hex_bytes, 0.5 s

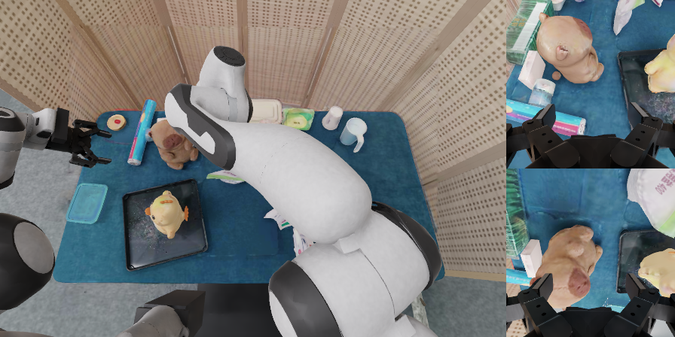R -184 660 375, -42 91 -5, 16 2 -99, 85. L -465 676 329, 60 79 13, 19 2 -98, 85. Camera 880, 1 93 36, 100 -1 0

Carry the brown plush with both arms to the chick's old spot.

A6F5B4AE57E557A811001761622BA880A8E37C5003
